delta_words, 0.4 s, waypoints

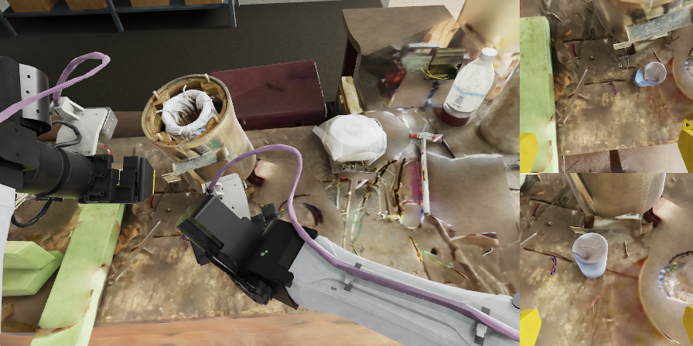R -82 517 278, -24 69 68, 94 0 33, 94. L -251 388 286, 5 87 48, 100 -3 -5, 94. Camera 706, -5 80 60, 100 6 0

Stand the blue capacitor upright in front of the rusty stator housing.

R right 1 down 3 tipright 1 open 1 L open 1
